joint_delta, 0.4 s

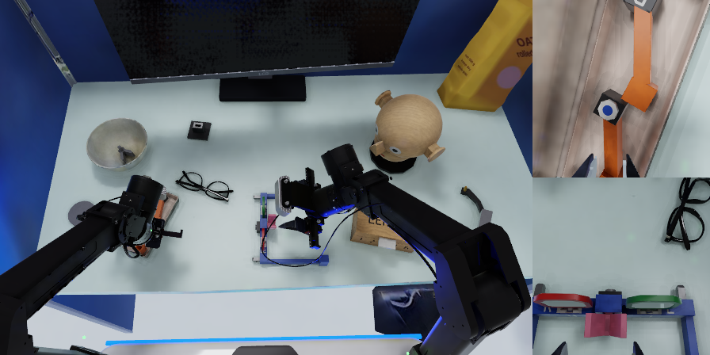R joints 23 103 63 -27 -43 -58, 310 -50 80, 1 73 -69, 100 -2 -2, 41. L joints -15 87 48 -37 -15 -8, 292 260 43, 28 18 -94, -10 -97 -21, 19. Camera -4 -5 864, 46 -1 -89, -2 -100 0

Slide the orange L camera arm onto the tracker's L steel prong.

R500500500500500500499 L511523489540505521499
